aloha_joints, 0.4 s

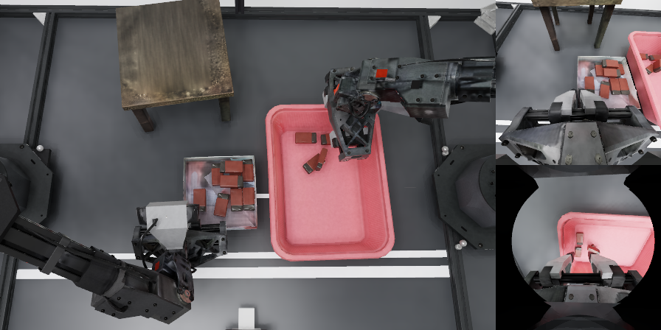R joints -19 1 31 -5 59 158, 111 -169 89, 6 1 -100, -99 -11 -6, 34. L joints -27 27 15 -139 -80 40, -31 110 54, 75 4 -66, 5 -100 1, 2. Camera -172 0 795, 29 -1 -96, 0 -100 1
[-0.474, 0.479, 0.256, -2.427, -1.401, 0.701, 0.03, -0.329, 0.020, 0.536, -0.079, 1.021, 2.764, 0.59]

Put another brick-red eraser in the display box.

[-0.474, 0.479, 0.256, -2.427, -1.401, 0.701, 0.00, -0.336, 0.028, 0.550, -0.083, 1.009, 2.788, 0.58]
